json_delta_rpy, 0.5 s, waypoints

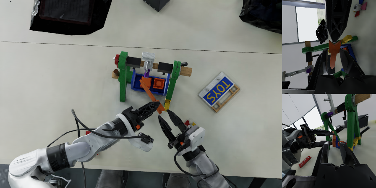R 265 -35 113, 77 64 5, 62 -72 -31, 26. L 285 -8 114, 60 -74 -31, -19 24 -95, 27. Camera 145 19 834, 24 2 -97, 10 -100 0

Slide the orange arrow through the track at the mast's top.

{"right": {"position": {"x": 23.2, "y": 18.9, "z": -2.6}, "rotation": {"roll": -0.6, "pitch": 0.1, "yaw": 0.0}, "grip": 0.31}, "left": {"position": {"x": 0.0, "y": 0.0, "z": -0.2}, "grip": 0.00}}
